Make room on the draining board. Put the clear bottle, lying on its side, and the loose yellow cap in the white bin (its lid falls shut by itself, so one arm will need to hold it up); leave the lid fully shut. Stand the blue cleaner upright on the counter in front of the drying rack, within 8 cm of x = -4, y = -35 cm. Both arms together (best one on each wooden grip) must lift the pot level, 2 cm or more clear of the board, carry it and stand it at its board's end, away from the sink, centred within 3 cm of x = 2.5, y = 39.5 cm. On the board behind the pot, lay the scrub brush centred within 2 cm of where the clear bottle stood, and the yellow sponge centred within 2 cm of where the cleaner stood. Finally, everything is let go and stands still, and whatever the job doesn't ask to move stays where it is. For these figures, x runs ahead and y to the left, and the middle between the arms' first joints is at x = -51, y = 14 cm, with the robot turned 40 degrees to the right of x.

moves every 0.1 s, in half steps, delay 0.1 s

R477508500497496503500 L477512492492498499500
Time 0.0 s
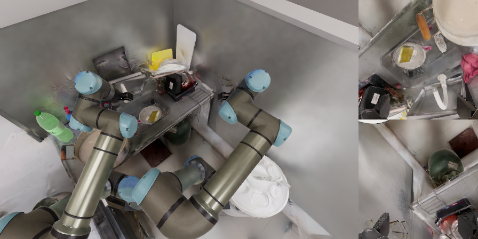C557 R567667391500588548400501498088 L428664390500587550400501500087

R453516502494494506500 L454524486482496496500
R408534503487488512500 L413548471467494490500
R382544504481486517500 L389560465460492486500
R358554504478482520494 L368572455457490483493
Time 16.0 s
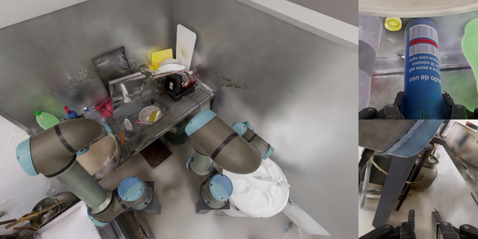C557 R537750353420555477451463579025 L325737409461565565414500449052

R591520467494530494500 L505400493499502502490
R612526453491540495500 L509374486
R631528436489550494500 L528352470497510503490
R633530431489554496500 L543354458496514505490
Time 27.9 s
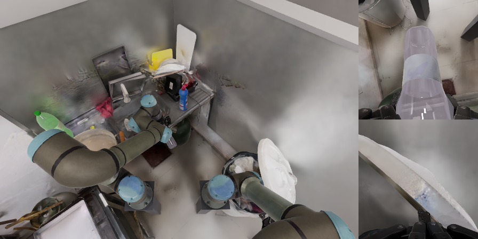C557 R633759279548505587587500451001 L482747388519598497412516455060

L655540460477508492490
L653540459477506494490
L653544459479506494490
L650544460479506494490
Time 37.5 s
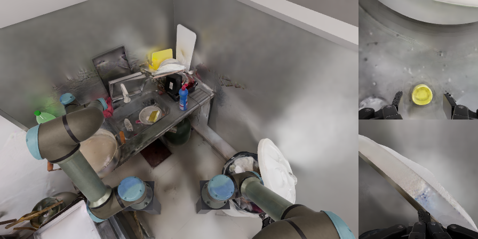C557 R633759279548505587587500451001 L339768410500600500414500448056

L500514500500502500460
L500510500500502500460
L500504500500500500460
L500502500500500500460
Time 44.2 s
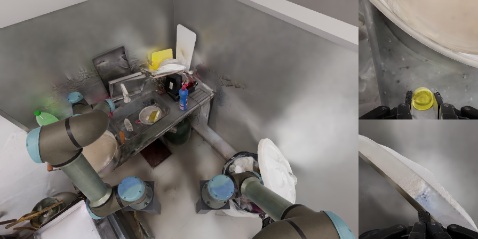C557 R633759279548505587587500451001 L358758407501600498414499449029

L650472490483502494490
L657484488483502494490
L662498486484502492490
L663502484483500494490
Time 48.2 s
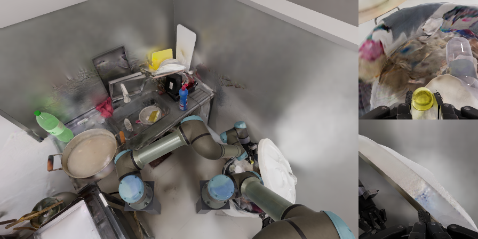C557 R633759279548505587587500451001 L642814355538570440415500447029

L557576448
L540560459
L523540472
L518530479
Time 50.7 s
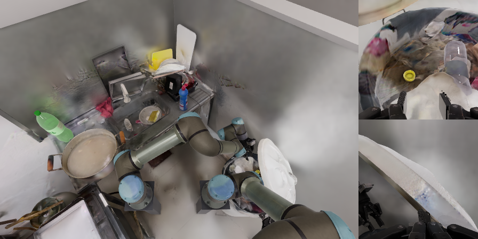C557 R633759279548505587587500451001 L627801366539571441421493439046

L368430567491466518500
L364438566493462521508
L362440565493460521508
R484520503 L361442563493460521512
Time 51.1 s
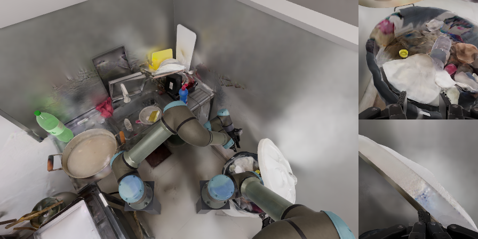C557 R633759279548505587587500451001 L602789378543573447439480423053

R466540505 L361442563493460519500
R449568507500498500500 L361442563495460520508
R443580505500496500500 L359442562495458520505
R446592504500494500500 L359444562495456520509
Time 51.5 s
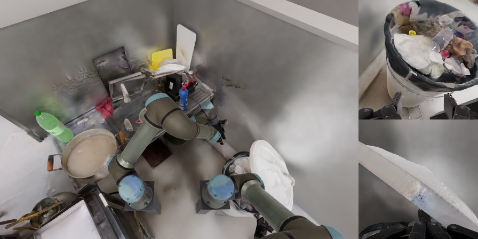C557 R625769280547505588588500453001 L576779389545577456464470412061

R448594503 L357446561496456518505
R457596502500496500500 L357450561498454516509
R462596499500496500500 L355450561500454517505
R472588496500494500500 L355454561500452517509
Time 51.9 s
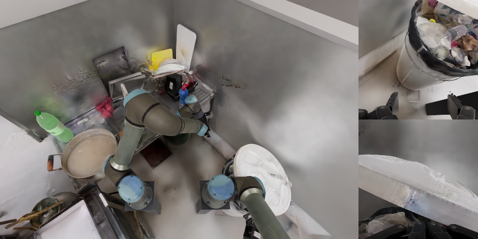C557 R617787280545505589589500455000 L550771400547582468495466406070

R477580494 L355456561500452517505
R481572487500496500500 L352464562500452517509
R481570481 L351468561502452518505
R483562477500496500500 L349472561502450518508
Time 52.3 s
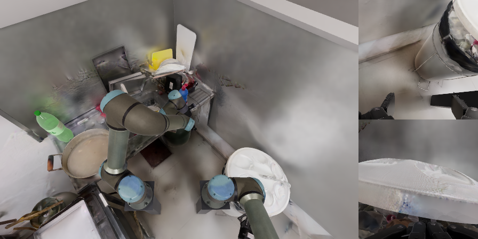C557 R613801278542506590591500457000 L523764411545587482527468409080

R483556475 L349476561501448520500
R489548483 L348482562500448519500
R494544492501498498500 L348488562500450519500
R496530492 L346494562496450518500
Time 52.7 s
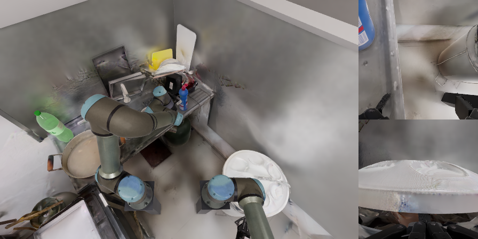C557 R611810275542505591591500458000 L495761423537593496559473423083

R494520487 L347498564496450518500
R488504474 L350504568492450516500
R482500466 L350512568490452516500
R477490447 L357526566488452515500
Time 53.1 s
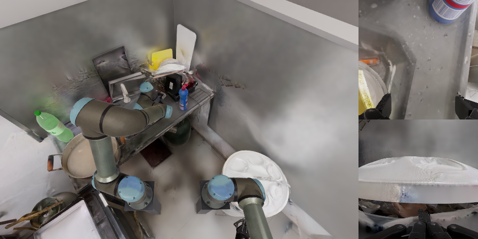C557 R609812271541505591591500459000 L467762435527596502582478447083

R470486434 L363536563488454515500
R474484437 L400552549490466511500
R477484451 L432560535493476508500
R488490474 L475560517497488503500
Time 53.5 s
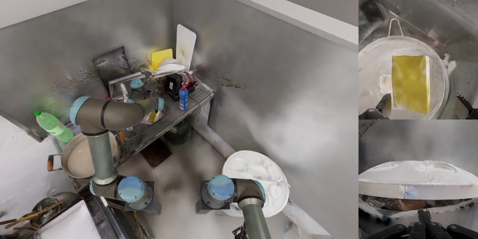C557 R605810260541505591591500459000 L447770444519598501593482469083

R493496489 L495550509499494502500
L504528501
L503512499
hold
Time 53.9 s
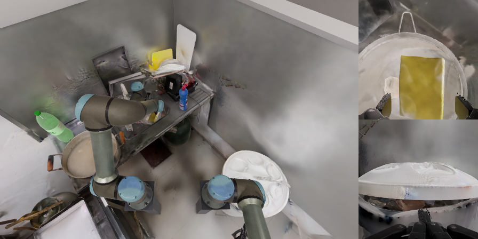C557 R604809259541505591591500459000 L447776445518598501594483471083

hold
L503516503
L506534506498500499500
L511550506
L513554507
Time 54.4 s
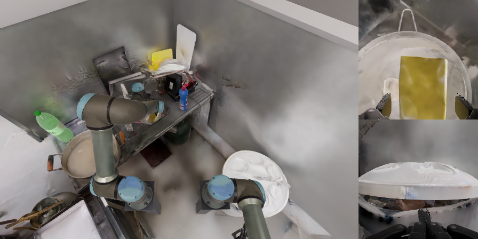C557 R604809259541505591591500459000 L447782446518598500594483471083

L511554504
L510554501
L509540499
L507528498
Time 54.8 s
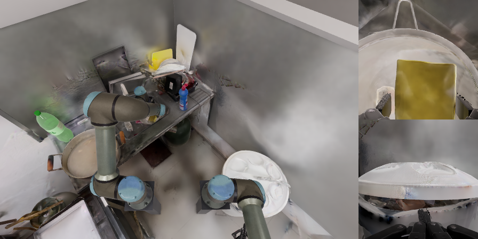C557 R604809259541505591591500459000 L449791446518598500594483471083

L504514499498500499460
L503510499498500499460
L502504501500500500460
L501504498500500500460
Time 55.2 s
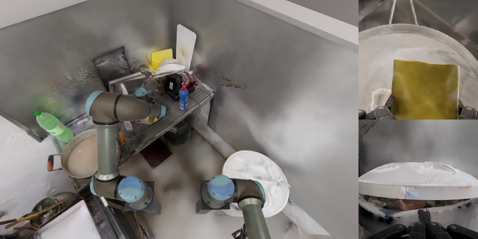C557 R604809259541505591591500459000 L449793446518598500594482472069

L501502498500500500460
L501502498500500500460
L503500499
hold
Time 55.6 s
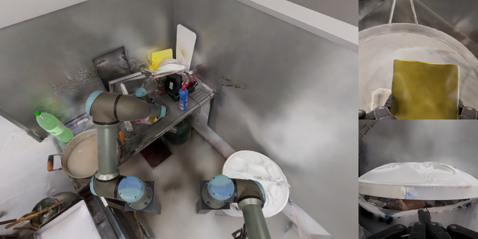C557 R604809259541505591591500459000 L449793446518598500594483471069

hold
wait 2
L500476500
L500452500
L498422499499500502490
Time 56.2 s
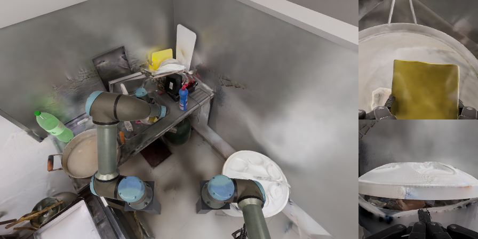C557 R604809259541505591591500459000 L450790446518598500594483472069

L496412501
L472416484505506517490
L448432467510510527490
L408454435512518545490
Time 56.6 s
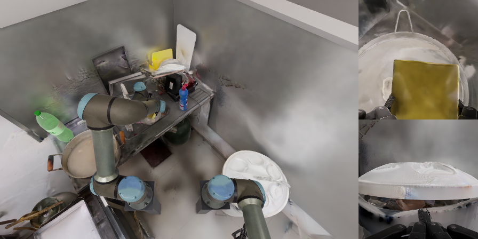C557 R604809259541505591591500459000 L445775443509600501595491468069

L385468423510520548490
L365482415507520547490
L363488421505516540490
L356492427500512530490
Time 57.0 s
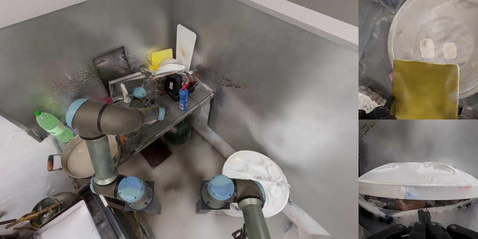C557 R604809259541505591591500459000 L423772428481598506588519458069

L352490434496510522490
L347486447493506513490
L344482455492504506490
L343472469493502495490
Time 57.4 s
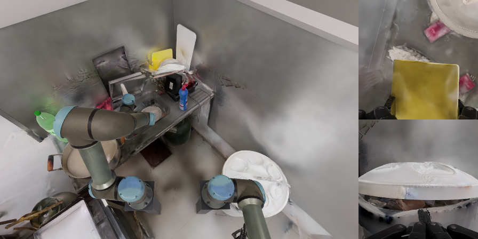C557 R604809259541505591591500459000 L395770417471596503584527452069

L344464480495500490490
L345458489498498487490
L344460491499496485490
L343466488502498484490
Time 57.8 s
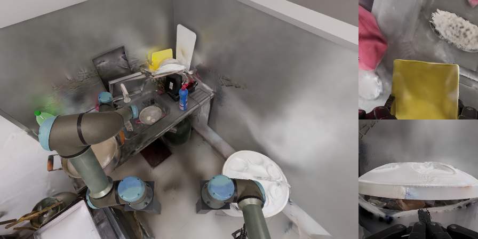C557 R604809259541505591591500459000 L367763413479598501586519452069

L342472486504498482490
L345488476507500486490
L345500470510502489490
L375524470511502493490
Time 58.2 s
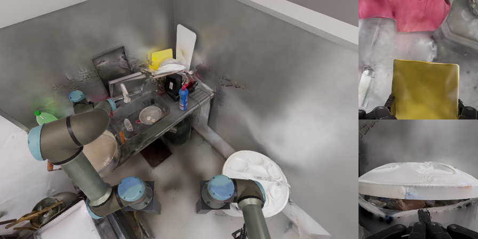C557 R604809259541505591591500459000 L339760410489599504587512453069

L402536476510502497490
L449548488
L475548493
L494540500
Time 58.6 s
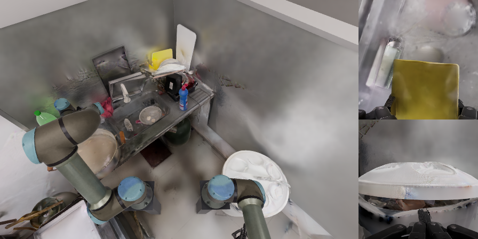C557 R604809259541505591591500459000 L326768407490599509587513453069

L496534499
L496518499
L498508499
hold
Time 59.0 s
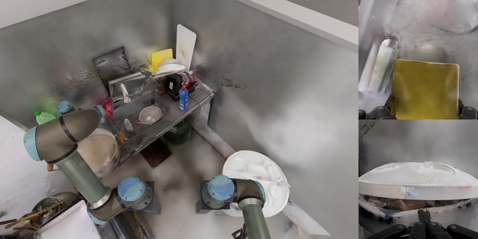C557 R604809259541505591591500459000 L326772407490599509587513453069

hold
L498500499500500500514
L498498499500500500513
L499476497500500500513
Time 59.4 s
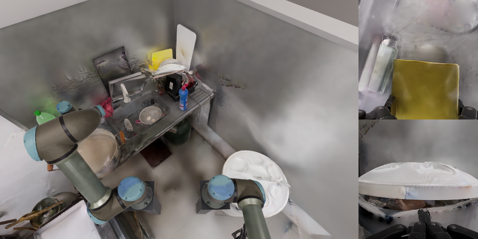C557 R604809259541505591591500459000 L326772406490599509587513453072

L501454496500500500510
L503430499
L506424500500502500500
L522436514497516501500
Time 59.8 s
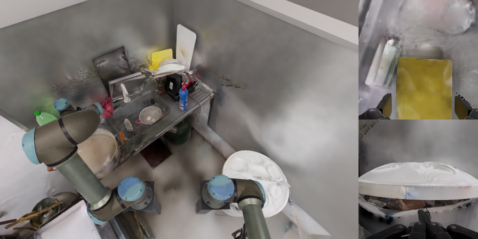C557 R604809259541505591591500459000 L327762406491599508587512453082

L539454527494532500500
L565476543489554500500
L582486549487568502500
L598498546490580503500
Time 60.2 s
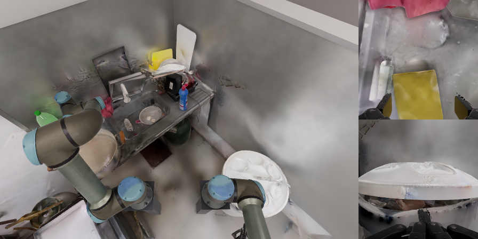C557 R604809259541505591591500459000 L337756412492600505570509429082

L599504538492582504500
L602510528497584503500
L603512526497584503500
L603516520499584504500
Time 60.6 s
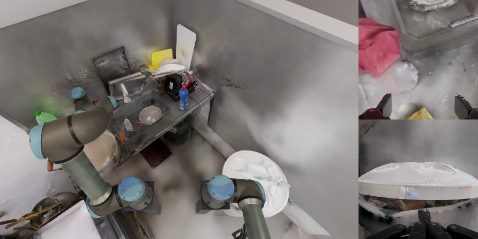C557 R604809259541505591591500459000 L356758417493600505523506403082

L605518521499584504500
L605524521501584504500
L605528523501584503500
L601534521498584499500
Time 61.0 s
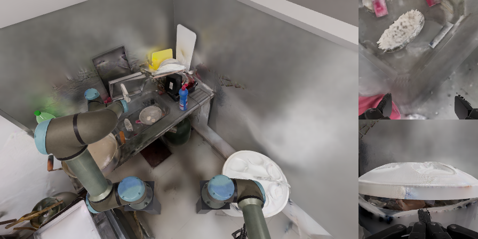C557 R604809259541505591591500459000 L375763421494600508470506405082

L598538522496584494500
L588546521490580488500
L581552518487576483500
L562556516486562485500
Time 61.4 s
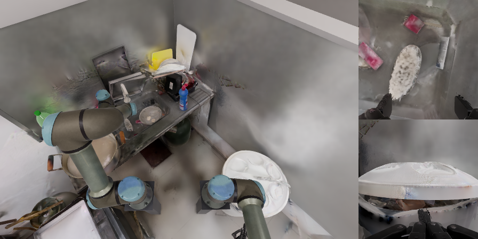C557 R604809259541505591591500459000 L391771425504600503427505432082

L549558511488548485500
L528554506492526493500
L515546501495510496500
L504526501
